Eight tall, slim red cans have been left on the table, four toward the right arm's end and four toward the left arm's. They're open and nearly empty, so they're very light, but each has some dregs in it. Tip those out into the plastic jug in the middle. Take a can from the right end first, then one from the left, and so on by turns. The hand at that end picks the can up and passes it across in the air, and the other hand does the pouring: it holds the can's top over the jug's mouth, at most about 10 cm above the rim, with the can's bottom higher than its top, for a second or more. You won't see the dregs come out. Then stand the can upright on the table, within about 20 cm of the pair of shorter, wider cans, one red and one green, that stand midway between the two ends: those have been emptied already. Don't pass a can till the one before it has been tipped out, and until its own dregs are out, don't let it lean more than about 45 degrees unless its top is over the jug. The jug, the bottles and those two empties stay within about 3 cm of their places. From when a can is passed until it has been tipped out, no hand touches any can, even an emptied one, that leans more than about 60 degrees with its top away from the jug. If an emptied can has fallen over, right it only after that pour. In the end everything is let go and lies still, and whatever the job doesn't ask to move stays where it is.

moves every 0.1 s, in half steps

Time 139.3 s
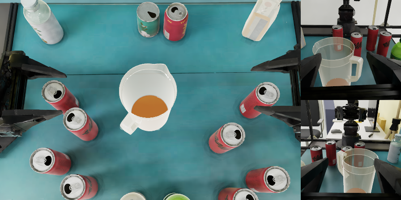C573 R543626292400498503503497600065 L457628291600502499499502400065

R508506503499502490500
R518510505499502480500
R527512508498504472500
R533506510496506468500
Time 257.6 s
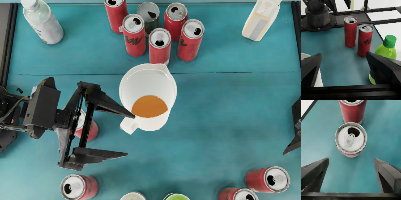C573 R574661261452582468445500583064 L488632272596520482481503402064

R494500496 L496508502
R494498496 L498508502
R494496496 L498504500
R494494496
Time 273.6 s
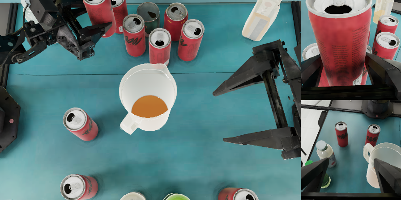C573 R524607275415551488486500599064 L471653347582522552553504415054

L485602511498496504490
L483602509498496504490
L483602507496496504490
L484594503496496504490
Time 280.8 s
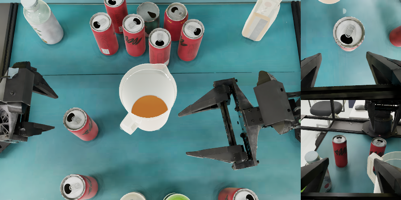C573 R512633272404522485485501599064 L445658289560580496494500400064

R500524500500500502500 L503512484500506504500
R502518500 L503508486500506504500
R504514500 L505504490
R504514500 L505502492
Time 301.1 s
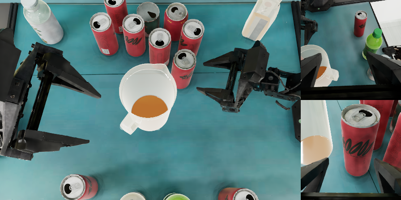C573 R530677316412538528530501595064 L477605274585549482478502402064

R524470450497486486500
R522470439495482484500
R524464424495478482500
R514474443497484486500
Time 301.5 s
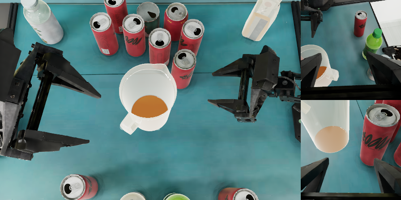C573 R535672306414547518521500598064 L477605274585549482478502402064

R514478443497482486500
R514474439497480486500
R515466425499474484500
R514462419499472484500
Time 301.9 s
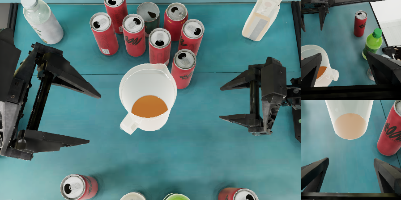C573 R540670296418557507509500600064 L477605274585549482478502402064

R514466421499472484500
R514468423499472486500
R514470421501470486500
R516470417501468486500
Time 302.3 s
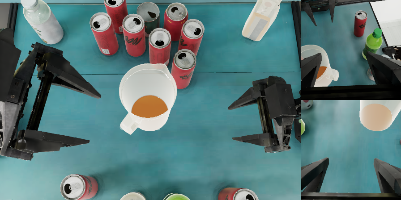C573 R545667283425566494492500600064 L477605274585549482478502402064

R511472425503472488500
R513476425503470486500 L510526497499500492500
R516474421503468486500 L520552495497500484500
R513476427503472488500 L522556496497500482500
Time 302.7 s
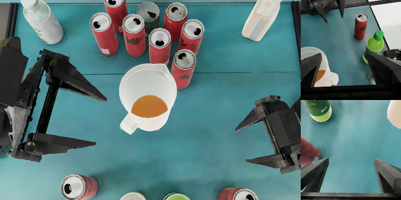C573 R550665271434573483474499597064 L479610273588544482478502402064

R513476427503472490500 L524562496497500480500
R513478427503472490500 L527568494495500480500
R513480429503474488500 L527570494495500480500
R506482448503482492500 L518554497499500486500
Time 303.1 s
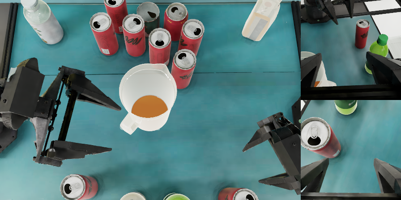C573 R553664261442578475460499592064 L483621273593533481479502402064

R503482456502484494500 L514542499499500488500
R503482458502486496500 L514540497499500490500
R503482456502486496500 L512540497499500490500
R501482460502486496500 L510532497499500490500
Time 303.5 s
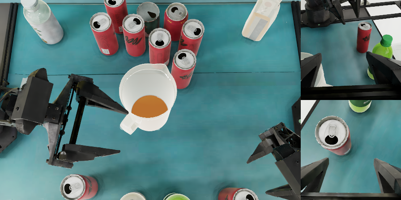C573 R555663255448581473452499588064 L486627273595526481480503402064

R498484468500490496500 L508528497498500494500
R498484472500492498500 L506524496498500496500
R498484472500492498500 L504522496498500496500
R498484472500492500500 L504522496498502496500
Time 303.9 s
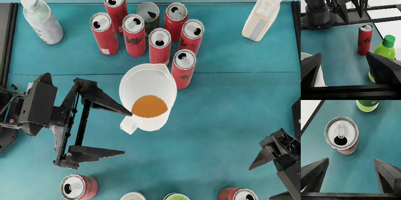C573 R556663252451582472449499586064 L487630272596522482481503402064

R498484472500492500500 L504522496500502496500
R498484474500492500500 L504520496500502496500
R495484480 L502514500
R493484483 L500510500
